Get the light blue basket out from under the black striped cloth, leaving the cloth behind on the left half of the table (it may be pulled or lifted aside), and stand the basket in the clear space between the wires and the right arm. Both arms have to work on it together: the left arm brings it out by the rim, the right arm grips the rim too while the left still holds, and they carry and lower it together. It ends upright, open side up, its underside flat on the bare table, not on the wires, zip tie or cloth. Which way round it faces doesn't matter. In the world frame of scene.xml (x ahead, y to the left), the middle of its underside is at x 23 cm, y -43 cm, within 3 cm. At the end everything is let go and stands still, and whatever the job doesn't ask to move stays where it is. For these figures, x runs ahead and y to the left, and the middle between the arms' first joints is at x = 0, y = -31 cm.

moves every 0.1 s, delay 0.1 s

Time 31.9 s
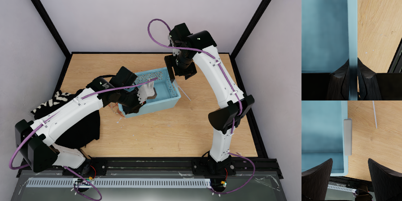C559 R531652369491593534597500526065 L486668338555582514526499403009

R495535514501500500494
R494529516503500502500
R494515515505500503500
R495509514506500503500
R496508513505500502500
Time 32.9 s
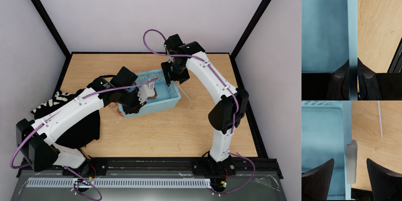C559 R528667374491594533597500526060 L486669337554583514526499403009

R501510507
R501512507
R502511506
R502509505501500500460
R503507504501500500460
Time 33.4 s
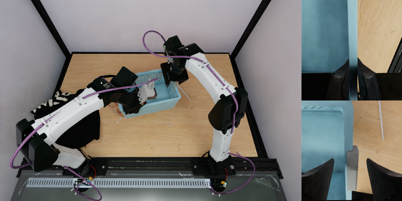C559 R527669376491594534597500526054 L486669337554583514526499403009

R503507503500500499460
R503506502500500500479
R502505503500500500482
R502505502500500500482
R502505503500500500482
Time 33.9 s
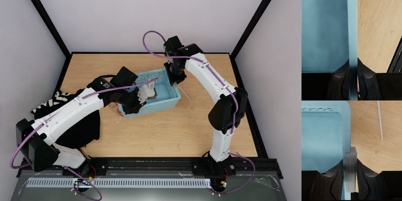C559 R528670376491593535597499526019 L486669337554583514526499403009

R502505503
R502505502
R502505502
R502505502
R502505502
R502505502
R502505502
R501504502
R501502502 L501498502
R501501502 L501498502
R501500502 L501498502
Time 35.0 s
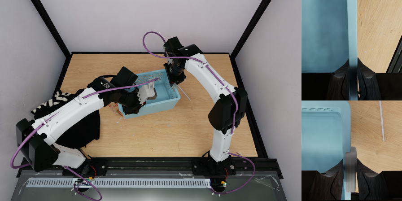C559 R527671376491594534597500526019 L485669337554583513526498403009

R501500502 L501498502
R501500502 L501498502
R501500502 L501498502
R501500502 L501498502
R501500502 L501498502
L501498502
L501498501
L502498501
L501498501
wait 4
R510501491501502500490 L507500495501503499491
R518502482500504500490 L512501489501505499491
R528502472500507500490 L519502483501507499491
R535495467502509499490 L522503480501509500491
R537491466504511499490 L522504480500508500491
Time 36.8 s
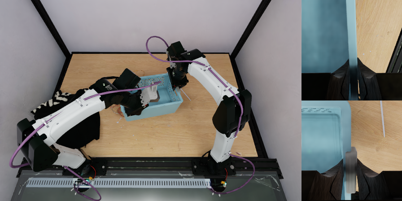C559 R532675371492595531597501523020 L489669334556582511520499402009

R536491466504511499490 L521506480499508501491
R535492467504511499490 L521508481499507501491
R535494467504511500490 L522509482499507502491
R535496466503511500490 L521509481498507502491
R534496466503511500490 L521509481498507503491
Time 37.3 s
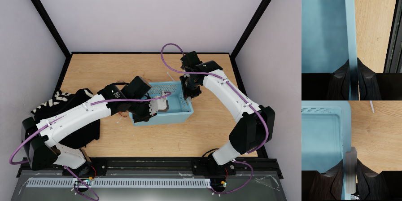C559 R545675357496594533599500511020 L498669326558581504507501400009

R533496466503510500490 L520510481498506503492
R531501466503511500490 L518514482498507503491
R529506464503512500490 L517519483498508503491
R526509467502512500490 L514522485498508503492
R522515474502509500490 L513527487498505503492
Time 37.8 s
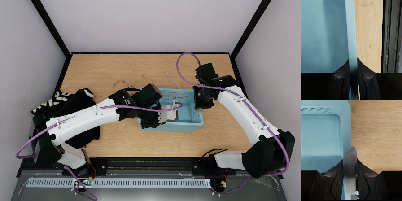C559 R558677344501594534600500498020 L507672319558581498494501400009

R519519480502506500490 L512533488498502503491
R514526486501504500490 L510540490498500503491
R511528490 L507543492498498503492
R506520496 L504535495498497503492
R503518498 L501533498499497503492
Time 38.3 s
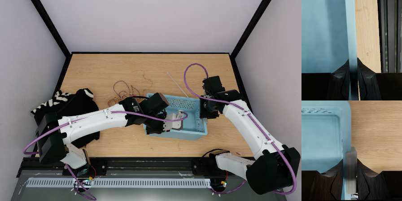C559 R564686337503594534600500492020 L512680315558581494488500401009

R502515499 L499531499499497503492
R501516499 L498532499499497503492
R501514499 L498529498499497503492
R500510499 L498526498499497503492
R500510498 L497525498499497503492
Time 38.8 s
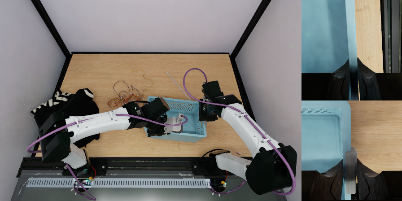C559 R565692337503594535600499492020 L513686315558581494488501401009

R499512496 L496526497498497503492
R499515495 L496528496497497504492
R499517493 L495529495496498504492
R499517492497501501490 L495527494496498504491
R498516490496501501490 L494525493495498505491
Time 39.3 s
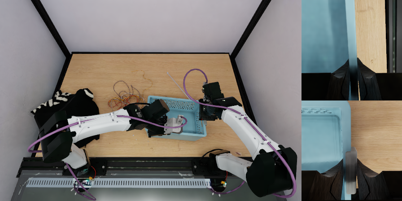C559 R566692339504592540600499492020 L514689316559580497489504401009

R497515489495501501490 L493523492495498505491
R498515488494501502490 L493522492495498505491
R498515487493501502490 L493521491495498505491
R498515487493501502490 L493521491494498505491
R497515486493501502490 L492521491494498505491
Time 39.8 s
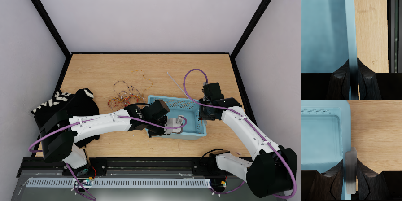C559 R566693340504591542600499493020 L514690317560580498489505401009

R497514486493501502490 L492521491494498505491
R497514486493501501490 L492521491494498505491
R497514486493501501490 L492524491494498505491
R497514486493501502490 L492527491494498505491
R497514486493501502490 L492529491494499505491
R497514485493502502490 L491530490494499506491
R497514484492502503490 L490529490494499507491
R496513483492501503490 L489528490494499507491
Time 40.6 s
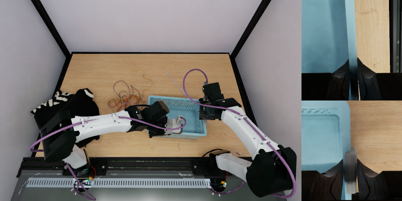C559 R567693341506590543600497492020 L515692317561579498490505401009

R495513482492501503526 L489525489494499507536
R494513482491501504526 L488524489494499507536
R494512482492501503525 L487522489494499508531
R495506487494501503500 L482522490494499509500
R496502489496501503500 L480522490494498510500
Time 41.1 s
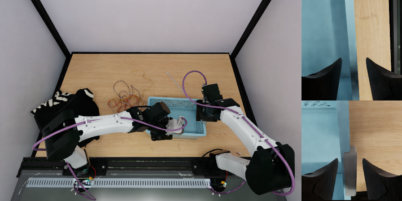C559 R566696339505592539600498492045 L517693317564577498490505401044

R496502489496501502500 L479523490494498511500
R496502490496501502500 L478523490494498511500
R497491489497501502500 L477512490494498511500
R497480488497501502500 L476501490494498511500
R498458487497501502510 L473480491494498511507
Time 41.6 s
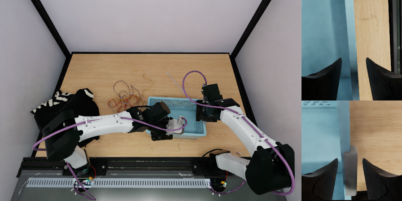C559 R566696338505593538600498492045 L517693317564577497489505401044

R498437490499501502510 L473457492495498511507
R510430489500501503513 L461443493496498509511
R523435483498501502507 L446441493496498508506
R526458477494500501507 L433463492495498511508
R520475476493498501500 L432484492494499513505
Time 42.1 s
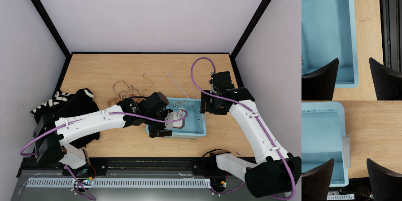C559 R570675340505591541599500489061 L513673317566576498490506401056

R508487478493496501500 L442499490493500514500
R503490482495496502500 L450506489493501514500
R502488487498497502500 L456507489493500512500
R501489491 L462507490494500511500
R499490492 L466506490495500509500
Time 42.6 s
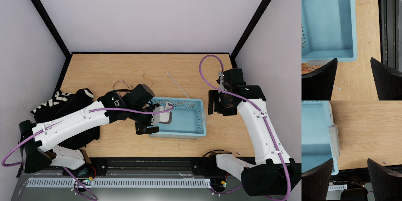C559 R575671336505593536599498490063 L501667318563578498491505401060

R498491493 L468507490495500510500
R497491493 L468508490494500510500
R497491494 L468509490494499510500
R497491494 L468508491494499509500
R497491494 L469507490494499509500
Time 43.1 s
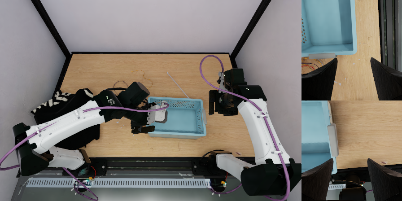C559 R576671335505593536600498491063 L497665318563578498490505401060

R497491494 L472508489494499509500
R497491494 L475511489494500509500
R497492495 L477512489494500509500
R498494496 L478512489494499509500
R499498497 L478512489494499509500
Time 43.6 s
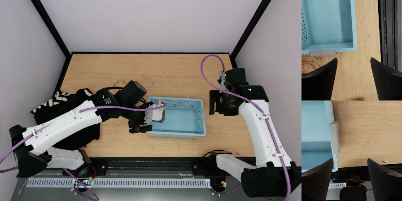C559 R575669334504593537600499491063 L496664318563578497490505401060

L478512489494499509500
L478512489494499509500
L478512490494499509500
L477512490494499509500
L478512489494499509500
L478512489494499509500
L478512489494499509500
L478512489494499509500
L478512489494499510500
L478512489494499510500
L479512490494499509500
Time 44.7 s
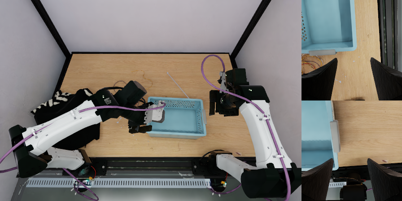C559 R575669334503593536600500492063 L495664318562578497489505401060

L481510491495499508500
L482510492495499508500
L482510492495499507500
L482510492495499507500
L482510492495499507500
L483510492495499507500
L483510491495499508500
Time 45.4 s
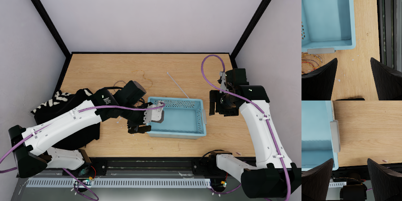C559 R575669334503593536600500492063 L494665318562579497490504401060

L484510491495499507500
L486510492496499507500
L487509493496499506500
L487509493496499506500
L487509493496499506500
L487509493496499506500
L487509493496499506500
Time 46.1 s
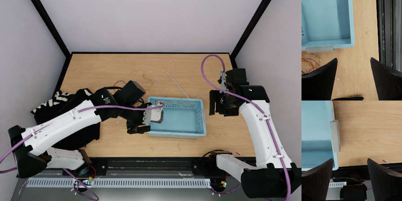C559 R575669334503593536600500492063 L493665317561579496490503401060

L488509493497499506500
L490507495497499505500
L494504498499499503500
L497502500
L498502500
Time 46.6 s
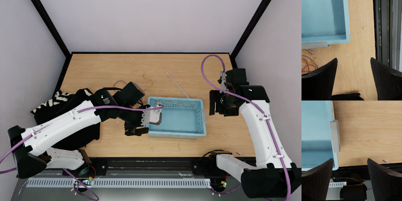C559 R575669334503593536600500492063 L491667315557582494490499401060

L498502500
L498502501
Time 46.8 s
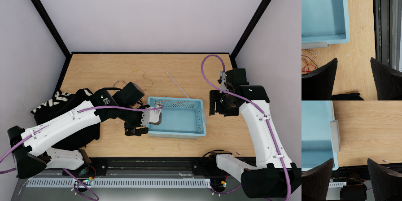C559 R575669334503593536600500492063 L490667315557582494490499401060

done
